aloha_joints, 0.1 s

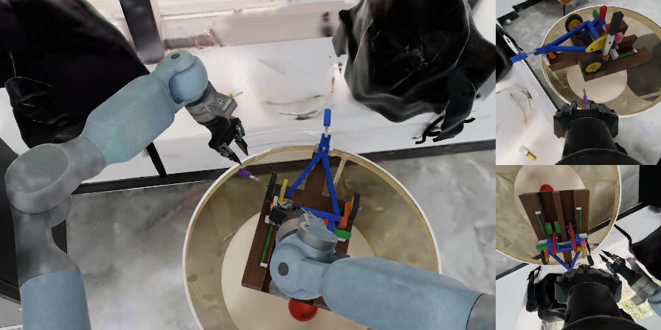R joints -108 -78 83 118 -3 -18 -40, 469 65 280, 57 22 -79, -9 97 20, 3. L joints -22 -49 63 -55 -25 -3 73, 589 224 123, -3 -44 -90, -98 17 -5, 28. Camera 129 17 1232, 37 15 -92, 39 -92 0
[-0.392, -0.860, 1.091, -0.952, -0.434, -0.046, 1.282, 0.27, -1.890, -1.364, 1.444, 2.054, -0.053, -0.313, -0.696, 0.03]

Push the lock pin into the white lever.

[-0.373, -0.844, 1.079, -0.942, -0.469, -0.044, 1.289, 0.28, -1.913, -1.412, 1.456, 2.029, -0.059, -0.318, -0.709, 0.02]
